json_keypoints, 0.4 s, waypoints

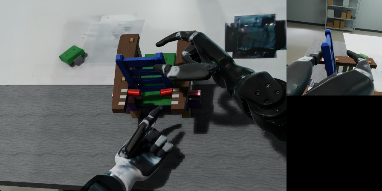R 449 -33 210, -3 100 -9, 99 4 10, 43, tips 2 83 174, 5 148 186, -7 91 119, -28 92 121, -46 95 119. L 401 -21 109, 68 -41 61, 67 4 -74, 26, tips 14 104 164, 16 154 170, 22 103 108, 41 105 108, 58 110 105. Camera -27 -184 720, 58 25 -77, 16 -97 -19
{"right": {"points": [453.0, -152.7, 220.9, 418.1, -34.5, 207.0, 480.5, -32.0, 213.3], "thumb": [2.5, 82.6, 174.2], "index": [4.6, 147.7, 185.9], "middle": [-7.4, 90.6, 119.1], "ring": [-27.5, 92.3, 121.5], "little": [-45.9, 95.0, 119.3]}, "left": {"points": [319.1, 27.7, 36.2, 416.5, -20.6, 91.9, 385.6, -22.2, 125.7], "thumb": [13.6, 104.0, 163.7], "index": [16.1, 154.5, 170.1], "middle": [21.7, 102.8, 107.9], "ring": [41.3, 105.4, 108.4], "little": [57.9, 109.9, 104.6]}}

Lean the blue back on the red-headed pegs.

{"right": {"points": [479.9, -151.4, 237.9, 443.9, -35.4, 214.1, 504.3, -31.9, 216.8], "thumb": [2.4, 83.1, 174.1], "index": [4.5, 148.3, 185.9], "middle": [-7.3, 90.6, 119.1]}, "left": {"points": [319.3, 27.5, 36.2, 418.3, -20.8, 90.2, 384.1, -22.5, 127.5], "thumb": [13.6, 104.6, 163.6]}}
